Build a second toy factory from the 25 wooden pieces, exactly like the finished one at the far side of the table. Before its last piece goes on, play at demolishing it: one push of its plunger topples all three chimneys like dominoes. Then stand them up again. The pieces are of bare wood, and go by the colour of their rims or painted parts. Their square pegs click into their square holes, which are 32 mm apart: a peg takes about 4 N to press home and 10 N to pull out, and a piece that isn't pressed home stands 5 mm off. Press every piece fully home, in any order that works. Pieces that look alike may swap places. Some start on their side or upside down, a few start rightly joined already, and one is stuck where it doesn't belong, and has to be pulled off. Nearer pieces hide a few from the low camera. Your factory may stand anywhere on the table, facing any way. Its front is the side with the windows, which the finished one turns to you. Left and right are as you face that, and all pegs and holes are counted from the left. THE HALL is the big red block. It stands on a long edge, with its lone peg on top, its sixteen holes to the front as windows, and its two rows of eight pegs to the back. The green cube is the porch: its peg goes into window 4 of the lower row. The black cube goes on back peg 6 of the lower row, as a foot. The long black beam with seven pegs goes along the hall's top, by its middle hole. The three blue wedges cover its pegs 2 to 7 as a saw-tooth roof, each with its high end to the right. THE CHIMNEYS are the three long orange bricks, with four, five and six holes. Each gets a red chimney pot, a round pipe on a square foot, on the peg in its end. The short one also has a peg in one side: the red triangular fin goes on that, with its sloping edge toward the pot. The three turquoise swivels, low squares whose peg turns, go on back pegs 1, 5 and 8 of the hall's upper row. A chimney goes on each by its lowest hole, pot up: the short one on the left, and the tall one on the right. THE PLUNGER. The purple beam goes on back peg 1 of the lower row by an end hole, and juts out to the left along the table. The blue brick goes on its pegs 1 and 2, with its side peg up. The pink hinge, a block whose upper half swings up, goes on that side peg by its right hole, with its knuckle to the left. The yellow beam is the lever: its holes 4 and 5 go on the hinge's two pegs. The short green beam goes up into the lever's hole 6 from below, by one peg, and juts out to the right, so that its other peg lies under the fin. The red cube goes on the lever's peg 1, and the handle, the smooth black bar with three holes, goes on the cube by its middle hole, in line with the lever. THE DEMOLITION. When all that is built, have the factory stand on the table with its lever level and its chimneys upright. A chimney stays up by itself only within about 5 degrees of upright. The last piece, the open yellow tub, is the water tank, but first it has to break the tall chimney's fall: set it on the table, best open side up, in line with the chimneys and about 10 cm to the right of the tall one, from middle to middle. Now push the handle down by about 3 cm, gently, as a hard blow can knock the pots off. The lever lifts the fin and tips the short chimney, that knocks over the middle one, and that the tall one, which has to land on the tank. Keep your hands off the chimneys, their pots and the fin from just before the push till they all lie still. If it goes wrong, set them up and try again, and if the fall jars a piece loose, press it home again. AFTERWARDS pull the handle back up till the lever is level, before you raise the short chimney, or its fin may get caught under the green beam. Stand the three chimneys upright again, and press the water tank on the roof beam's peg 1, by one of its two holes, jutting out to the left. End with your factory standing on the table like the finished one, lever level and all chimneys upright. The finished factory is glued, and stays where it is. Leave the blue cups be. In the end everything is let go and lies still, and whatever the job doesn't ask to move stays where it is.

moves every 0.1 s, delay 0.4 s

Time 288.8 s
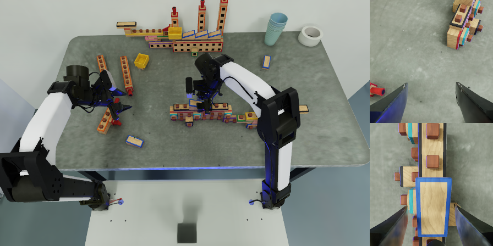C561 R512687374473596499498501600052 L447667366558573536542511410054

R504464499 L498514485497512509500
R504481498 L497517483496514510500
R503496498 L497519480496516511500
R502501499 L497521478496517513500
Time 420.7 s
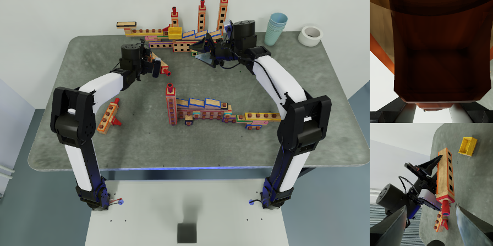C561 R504639402412533534540590516054 L455670429510548587473586456032

L486519488485497514490
L486521488484498514490
L485520488484498515490
L485520488485497514490
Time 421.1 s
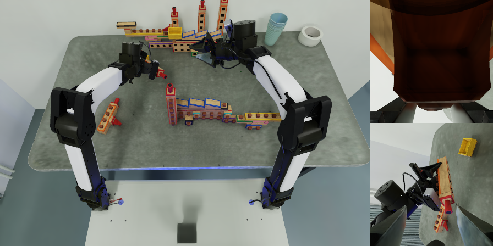C561 R505639402412533534541590516054 L447674426492562578462571440032

L485520488485497514490
L485520488484497514490
L484520488484497514490
L483520487484496514490
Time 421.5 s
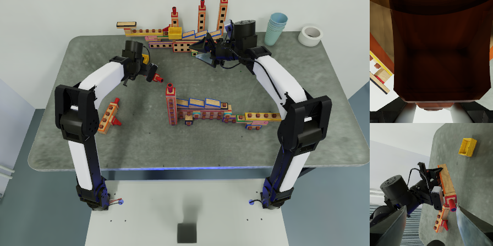C561 R505639402412533534541590516054 L440678422476570567457554428032

L483521486484496514490
L484521487484496513490
L491517490488498508490
L496517492492500505490
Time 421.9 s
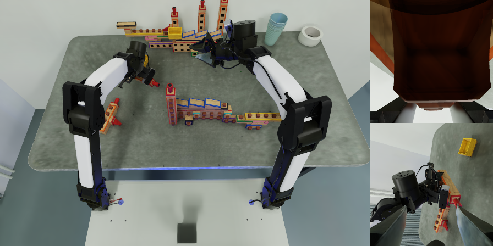C561 R505639402412534534541590516054 L431684419455574550454529416032

L500517494494500503490
L501518495494500502490
L502517495494500501490
L502514495495501500490
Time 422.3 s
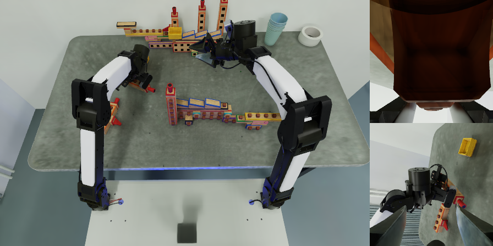C561 R505639402412534534541590516054 L425689416440571536456509410032

L502513495496501500490
L501514495495501500490
L501515495495501500490
L502513496495501500490
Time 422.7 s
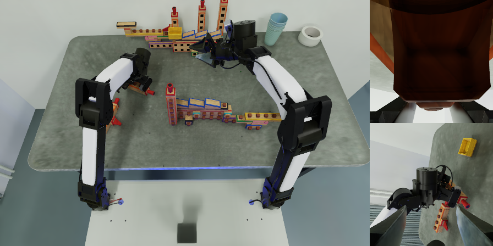C561 R505639402412534534541590516054 L423693415436570533458504409032

L504510496496501499490
L505508496497501499490
L505506497497501498490
L505506497497502498490
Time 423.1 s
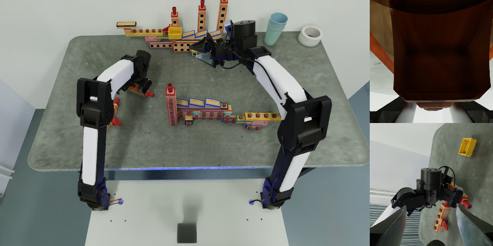C561 R505639402412534534541590516054 L422696414434569531459501409032

L505507497497502498490
L505506497497502498490
L504503498
L502502499
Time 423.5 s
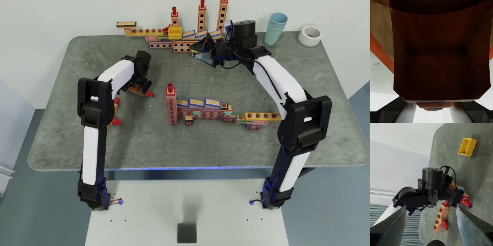C561 R505639402412534534541590516054 L421696415434568530459501409032

hold
hold
hold
hold
